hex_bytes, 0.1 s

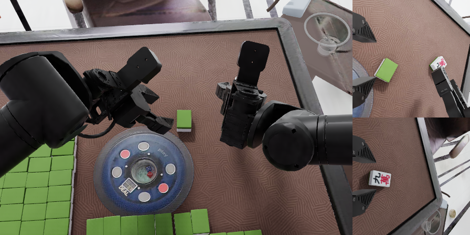R 150 674 451, 12 71 69, 97 5 -22, 49. L -36 674 394, 42 83 36, 51 11 -85, 62. Camera 752, 0 87 49, 100 0 0

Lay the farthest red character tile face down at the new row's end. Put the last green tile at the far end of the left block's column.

8378088527D082A80B8BE84E82A84579580786E6AA
